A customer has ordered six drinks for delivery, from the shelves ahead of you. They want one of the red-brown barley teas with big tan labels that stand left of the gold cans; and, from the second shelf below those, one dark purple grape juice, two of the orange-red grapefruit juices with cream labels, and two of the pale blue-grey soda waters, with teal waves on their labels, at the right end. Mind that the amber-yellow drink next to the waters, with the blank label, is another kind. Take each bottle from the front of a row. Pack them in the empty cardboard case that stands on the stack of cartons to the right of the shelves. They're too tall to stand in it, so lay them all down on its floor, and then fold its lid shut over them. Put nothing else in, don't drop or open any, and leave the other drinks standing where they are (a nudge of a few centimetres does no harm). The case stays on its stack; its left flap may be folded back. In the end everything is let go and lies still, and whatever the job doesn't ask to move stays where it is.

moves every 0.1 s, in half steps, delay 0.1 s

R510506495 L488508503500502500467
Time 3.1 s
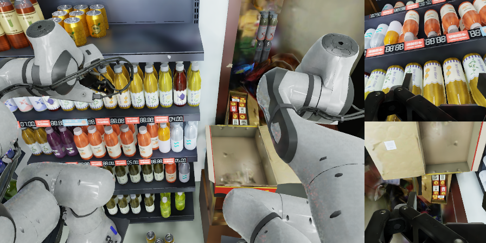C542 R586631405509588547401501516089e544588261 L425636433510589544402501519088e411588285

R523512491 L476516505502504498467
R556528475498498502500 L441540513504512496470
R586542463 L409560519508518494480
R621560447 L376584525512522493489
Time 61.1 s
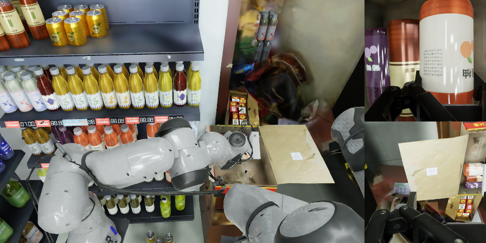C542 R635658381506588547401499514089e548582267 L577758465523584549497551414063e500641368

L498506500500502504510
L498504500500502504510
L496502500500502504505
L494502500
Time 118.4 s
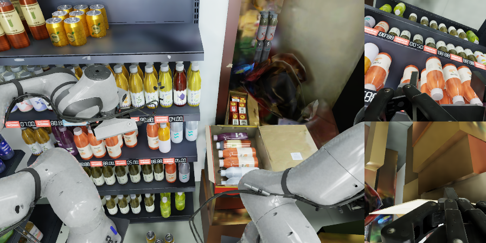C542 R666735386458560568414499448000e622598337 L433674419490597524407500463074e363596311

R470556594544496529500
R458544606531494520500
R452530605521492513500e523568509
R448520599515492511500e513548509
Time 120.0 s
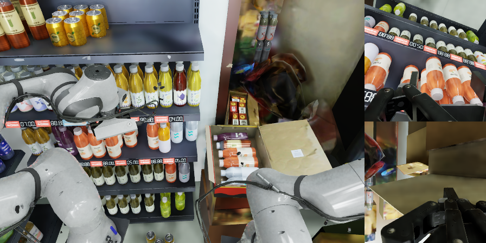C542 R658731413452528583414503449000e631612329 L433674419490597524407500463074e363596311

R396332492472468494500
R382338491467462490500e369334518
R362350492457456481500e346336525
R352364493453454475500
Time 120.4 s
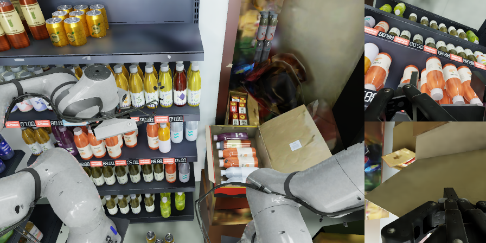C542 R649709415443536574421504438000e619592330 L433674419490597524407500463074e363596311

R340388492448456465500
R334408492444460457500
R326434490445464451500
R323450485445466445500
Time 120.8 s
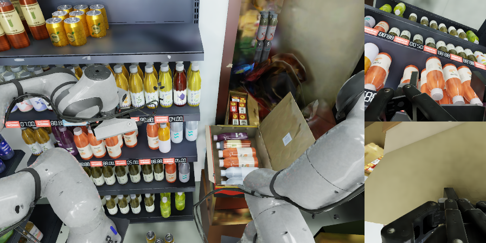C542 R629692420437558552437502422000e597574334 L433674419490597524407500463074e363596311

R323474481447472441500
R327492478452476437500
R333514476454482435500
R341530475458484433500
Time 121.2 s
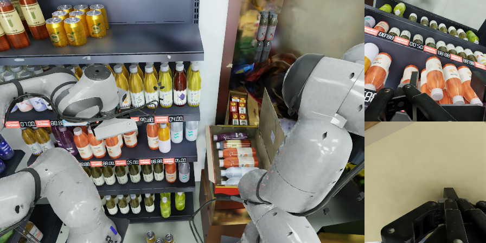C542 R603688423449582527451499413000e570564335 L433674419490597524407500463074e363596311

R355552473462488436500
R367566476466490436500
R385584481471494444500
R399598488477496451500e514504529
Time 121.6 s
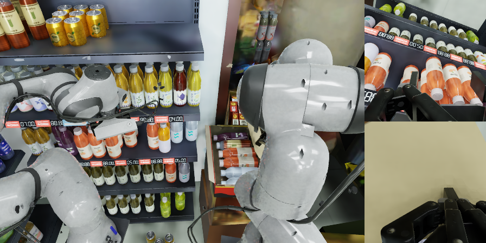C542 R579696423475596508459497409000e551563334 L433674419490597524407500463074e363596311

R418604493482498459500e571508554
R426610502486500469500
R434616506489502483500
R444622507492504492500e660548614
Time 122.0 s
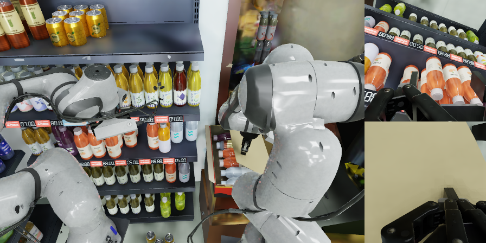C542 R567709422501600498462498407000e555564338 L433674419490597524407500463074e363596311

R458610505494506500500e636552606
R467594508496506504500
R477574511496506504500
R485560511
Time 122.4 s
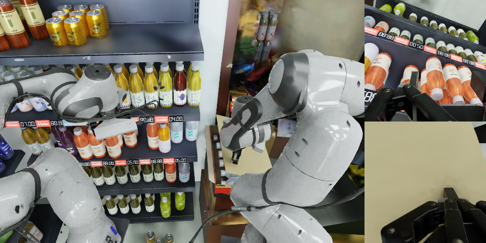C542 R561723421503600495462497407000e572569351 L433674419490597524407500463074e363596311

R491550512
R493548510500504494500
R498546508500504494500
R498548506500502494500
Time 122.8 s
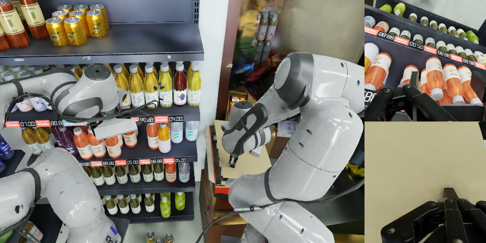C542 R559730421502600495462496408000e577573358 L433674419490597524407500463074e363596311

R500544506498502494500
R502542506498502494500
R502530506
R504522506
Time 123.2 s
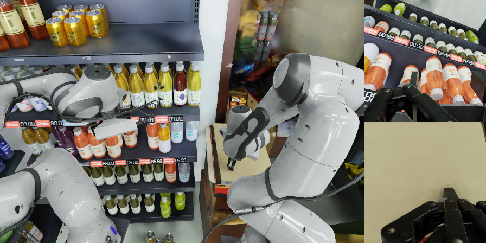C542 R558735421502600494462495408000e579577362 L433674419490597524407500463074e363596311

R506514506
R508510506
R508508504
R506508504
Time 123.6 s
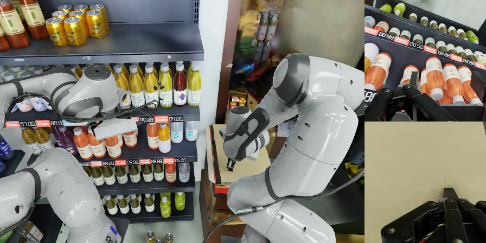C542 R558736421502600494461495408000e579578364 L433674419490597524407500463074e363596311

R504506502
R502506502
R504506500
R504506500
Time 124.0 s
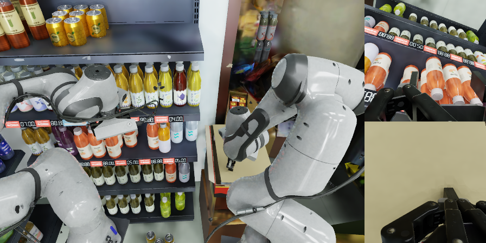C542 R558736422504600494461496408000e579578364 L433674419490597524407500463074e363596311

R504506498
R504492498
R504480498
R504446496500502500540
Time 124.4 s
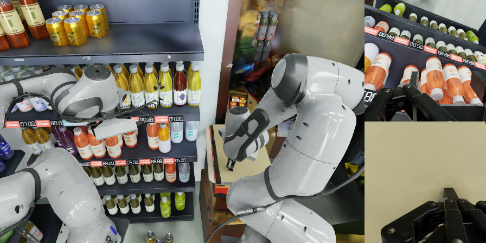C542 R558736422504600495461497408000e578577363 L433674419490597524407500463074e363596311

R506412494500502500540
R515390483500498500540
R530382466500496498540
R537394450498494496540
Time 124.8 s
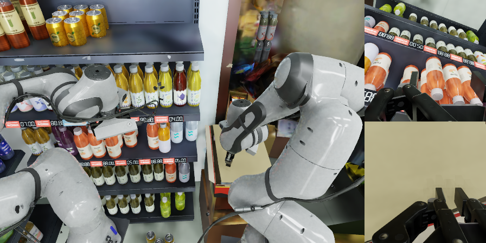C542 R556727426498600497458496409028e576574358 L433674419490597524407500463074e363596311

R544412440498494494538
R544426436498494494529
R542432438498494494519
R542430438498494494510
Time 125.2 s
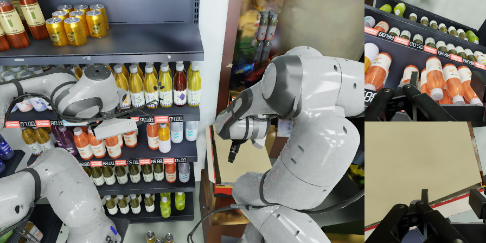C542 R558715423494600499458496409065e564566344 L433674419490597524407500463074e363596311

R540424442498494494500
R533432450500494496500
R527444458500496496500
R518464463
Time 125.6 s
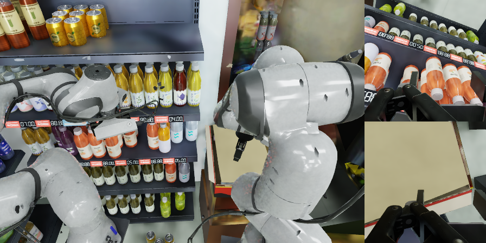C542 R562705419493600499459497409070e548563334 L433674419490597524407500463074e363596311

R512480467
R508492470
R506496472
R504498474
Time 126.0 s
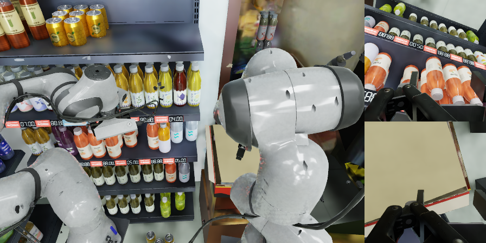C542 R563702418495600500459498409070e542563329 L433674419490597524407500463074e363596311

R501498476
R503496480
R503496486
R502496492
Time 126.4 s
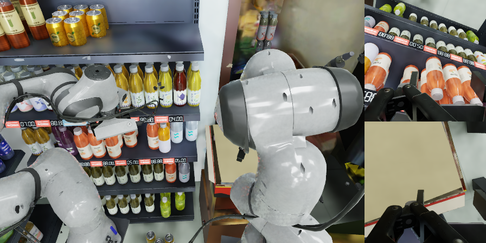C542 R563702415494600499460496408070e541563328 L433674419490597524407500463074e363596311

hold
hold
hold
R498502502
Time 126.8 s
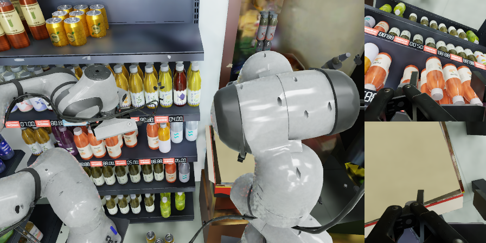C542 R564702414495600499461497408070e539564327 L433674419490597524407500463074e363596311

R498502502
R498502502
R498502502
R498502502
R498502502
R498502502
R498502502
R498502502
R498502502
R498502502
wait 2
R500500504
R502500504
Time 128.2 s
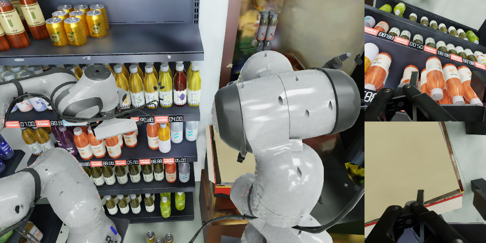C542 R563702414495600498460496408070e540564327 L433674419490597524407500463074e363596311

R502500504
R502498504
R502498506
R502498504
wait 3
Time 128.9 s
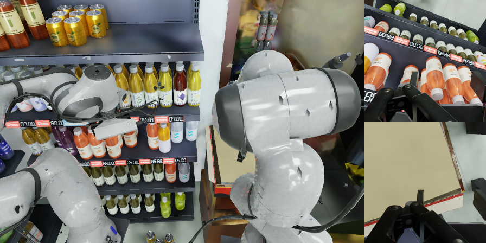C542 R563702415494600499460496408070e540563327 L433674419490597524407500463074e363596311

hold
hold
hold
hold
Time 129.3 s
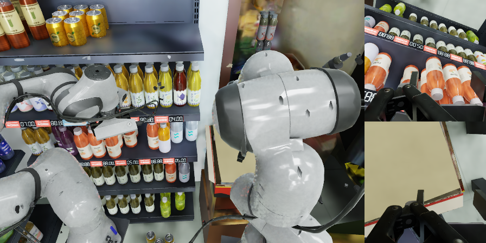C542 R563702415494600499460496408070e540563327 L433674419490597524407500463074e363596311

done
